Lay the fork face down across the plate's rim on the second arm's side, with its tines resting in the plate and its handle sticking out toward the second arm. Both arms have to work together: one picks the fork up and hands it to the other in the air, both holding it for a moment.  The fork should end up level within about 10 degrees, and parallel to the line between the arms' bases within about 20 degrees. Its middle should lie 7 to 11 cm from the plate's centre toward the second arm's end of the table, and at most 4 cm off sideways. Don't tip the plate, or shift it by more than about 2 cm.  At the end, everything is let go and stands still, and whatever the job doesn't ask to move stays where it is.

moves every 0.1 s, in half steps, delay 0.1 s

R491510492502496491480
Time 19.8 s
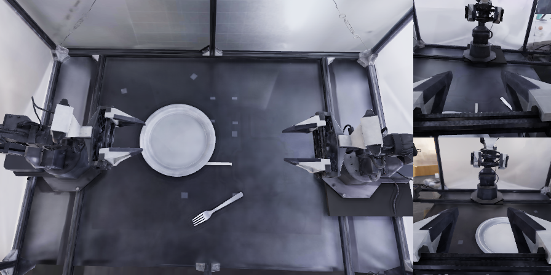C573 R543642289400494502503497600061 L463645297600501501501493400060

R481522485503494482480
R467532473506490471489
R458532465509486466500
R455534461509486462500
R453532462509486462500
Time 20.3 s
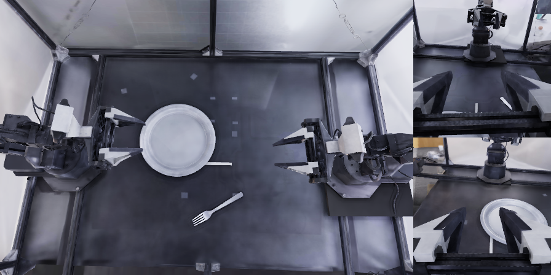C573 R537652284402518495494492599041 L463645297600501501501493400060

R453532462509486462500
R453532462512484463500
R453530462510484464500
R452530460507486462500
R452528458505486463500
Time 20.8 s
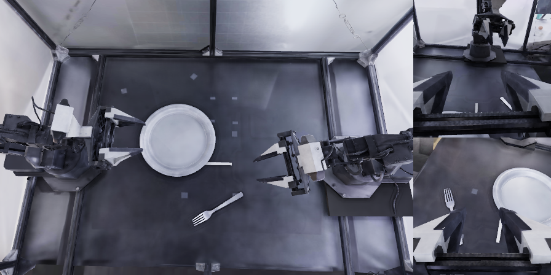C573 R528664276414550488479486597041 L463645297600501501501493400060

R452530458507486462500
R450528459508486464500
R450530459508484464500
R447530457509484466500
R447530457508484464500
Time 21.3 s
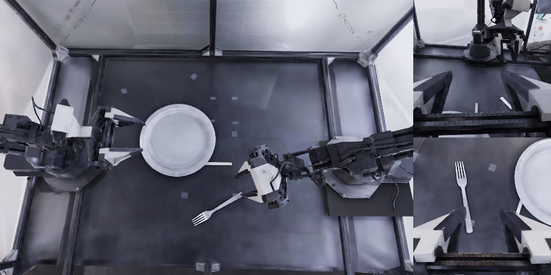C573 R518676267436576485464488592041 L463645297600501501501493400060

R449528457507484467500
R455522461504486472500
R459512467502490480500
R466504471502492485500
R470496476501494489500
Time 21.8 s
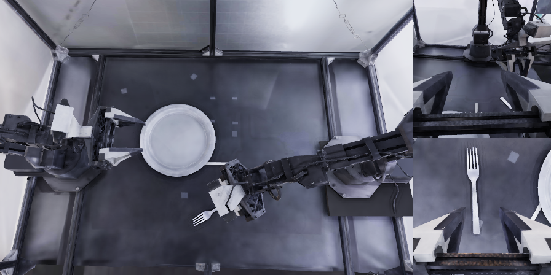C573 R510687260459590484452494588041 L463645297600501501501493400060

R475492480500494494500
R478488482499496496500
R480484481499496498500
R481482485498496499500
R481482485498496499500
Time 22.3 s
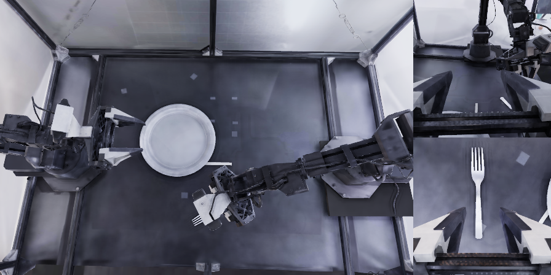C573 R507690258468593485449496586041 L463645297600501501501493400060

R481482487498496501500
R484480488498498501500
R486476489
R488472489497500505500
R489472493498500507500
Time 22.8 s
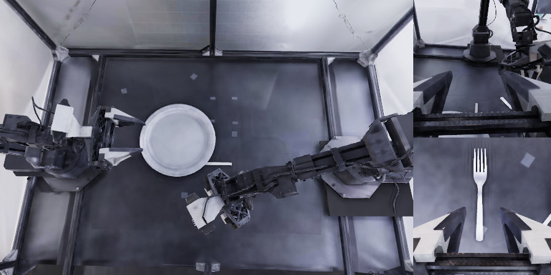C573 R506692257472595485447498585041 L463645297600501501501493400060

R489470493498500507500
R492472494498500507500
R489470493498500507500
R494472494498500507500
R497478497
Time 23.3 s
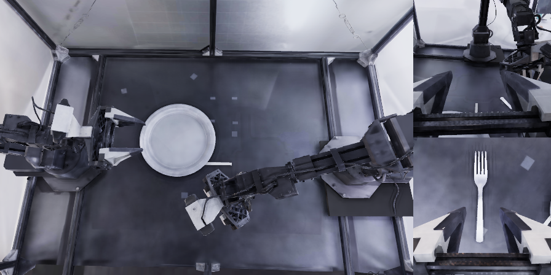C573 R505691256471594484447498585041 L463645297600501501501493400060

R498484499
R498490501
R500496500
R498496501
hold
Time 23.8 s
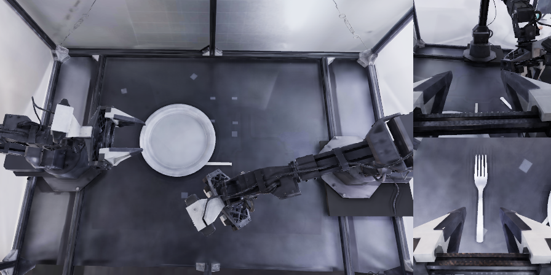C573 R505689256469594484447497585041 L463645297600501501501493400060

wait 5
R501528498505502490500
R502560493512502478500
R504566493512500478500
R508576493513500475500
R507586496517500472500
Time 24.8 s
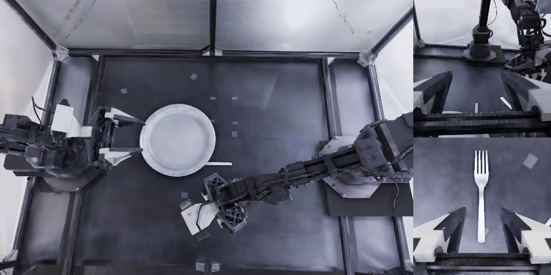C573 R505696255478597490448497586041 L463645297600501501501493400060

R506584498515500473500
R506576498512500478500
R504566501509502483500
R506560500510500484500
R507548502507500488500
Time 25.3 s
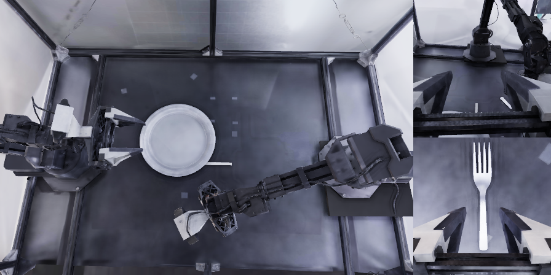C573 R505709254491600498449497586041 L463645297600501501501493400060

R508544500505498488500
R506538500505500490500
R507532502505500490500
R507528502504498493500
R507528502
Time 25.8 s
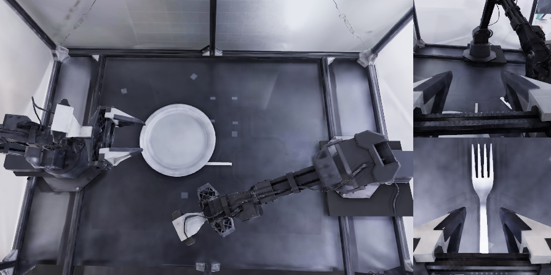C573 R505715254496600501449497586041 L463645297600501501501493400060

R507530502
R507532502
R507526502
R509520503
R511516503
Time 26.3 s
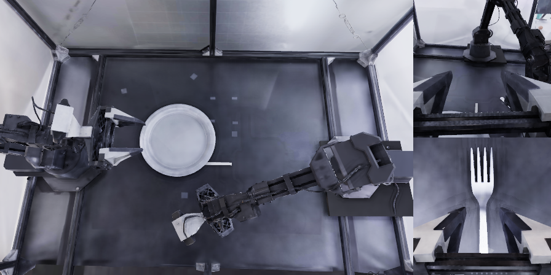C573 R505717254496600501449497586041 L463645297600501501501493400060

R509516503
R509516503
R509514502
R509508502
R507506502
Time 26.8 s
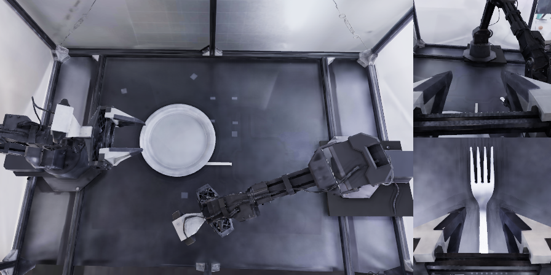C573 R505718254497600501449498586041 L463645297600501501501493400060

R507506502
R505504503
R502502501
hold
hold
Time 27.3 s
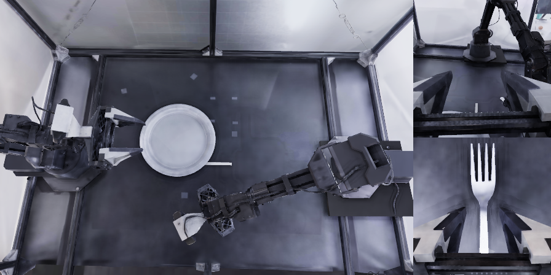C573 R506719254498600501449498586041 L463645297600501501501493400060

hold
R502500499500500500460
R502502501500502500460
R500500500500500500475
R498498501498502501494
R499502502500502500494
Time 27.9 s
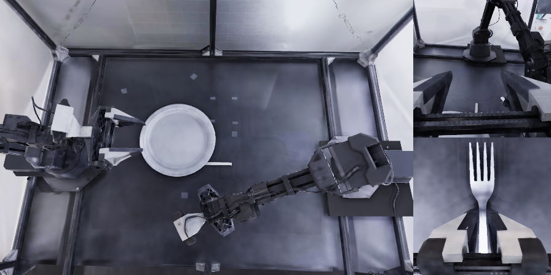C573 R506719254498600501449498586007 L463645297600501501501493400060

R499500502500502500494
R498478501501500504494 L511508501492500500476
R499456502504498507494 L519516501484500503476
R497442505513494517494 L532526503474502504487
R497432503523490527494 L539532505468502504500
R496434501527486534494 L542530506465502502500
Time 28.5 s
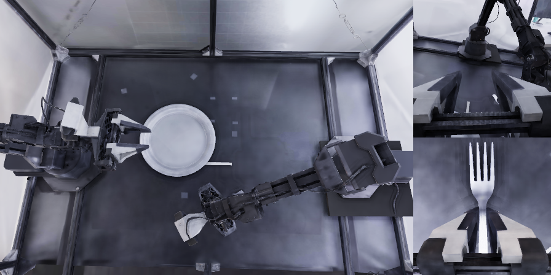C573 R506714256492599509447488584007 L468650297600503500501477403037

R496436501527486536494 L539528503465502502500
R495438506527486536494 L537526504465502502500
R495440510527486534494 L537522504465502502500
R495440512527486534494 L535524506465504502500
R495442512527486536500 L535522504465504502500
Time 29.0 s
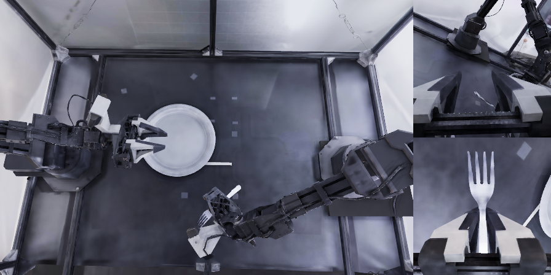C573 R506703257467590527445458573005 L476658297600506497500450413037

R496444516529486535500 L533518505465504500500
R496444514527484536494 L532520501465504500500
R498446515529484533500 L530518503465504500500
R498446520529486533494 L529516506465504500500
R498448521529486533494 L526516505465504502500
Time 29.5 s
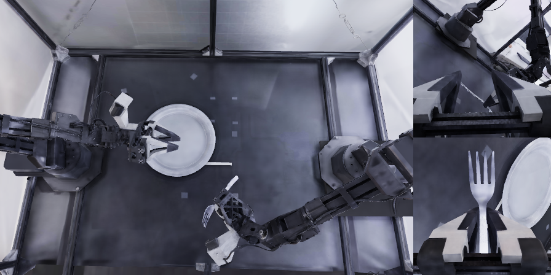C573 R506694261444572540452432555007 L483664298599507492500427432037

R498450521529486535494 L526516505465504502500
R500450521529486535494 L528514502466506500500
R501452523529484535494 L526514503466506500500
R501454523529484533494 L525514505465504500500
R502454527529486533494 L525512505465504502500
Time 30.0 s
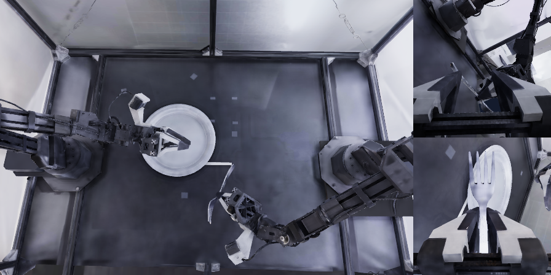C573 R506685266425547546466412534007 L490669298599507486500410456037

R504456526529486535494 L524512503465506502500
R504458526531486534494 L524510503465506500500
R504460526528486531494 L522508504468506499500
R503464524523488528494 L518506505473504500500
R503470522520490523494 L514502504477504501500
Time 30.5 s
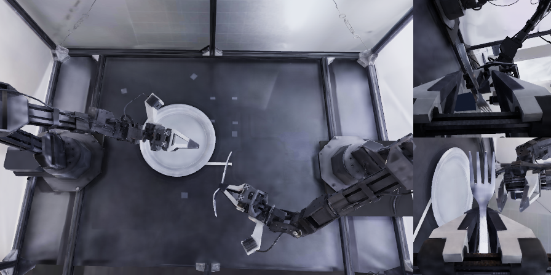C573 R507678271413520545484402512007 L495674298598505480502402482037

R499478519513496517494 L507496502487502498500
R501484516510498514494 L505496503491500498500
R501484516508498514494 L507496502489502499500
R502486520510498514494 L507494504487502498500
R502486520511496515494 L507496504487502498500
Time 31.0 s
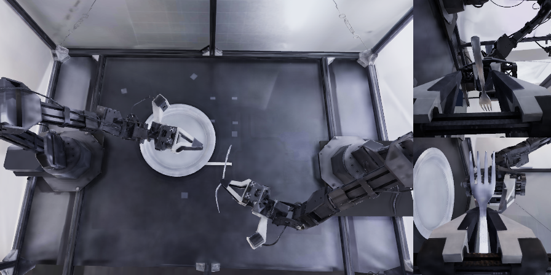C573 R508675274410507543493400503007 L497676297597504477503400493037

R502490520513496515494 L506496505487500498500
R502494514509498510494 L503494503491500498500
R501500510506500505494 L501490504
R499502504 L499488504
R499504502 L497488505
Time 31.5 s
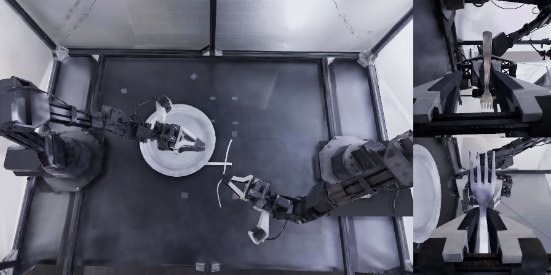C573 R508673276409500541499400498007 L499677297597503476503400499037

R499504504 L497488505
R499504504 L497488503
R500502506 L497488505
L498488501
L498492501
